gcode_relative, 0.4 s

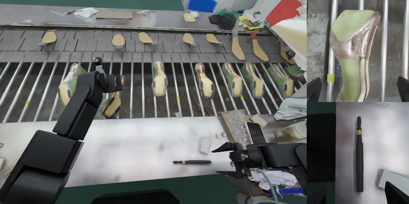R 322 -343 69, 3 69 -72, 100 -6 -2, 65. L 662 67 73, 47 -16 -87, 4 -98 20, 91. Camera 296 -66 598, 47 -10 -88, -7 -100 7

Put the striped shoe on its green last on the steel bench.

T1 G91 G1 X0.0 Y0.0 Z0.0 A0.0 B0.0 C0.0 S65.0
T2 G91 G1 X11.2 Y-0.5 Z-35.3 A-5.5 B0.5 C-0.9 S86.5
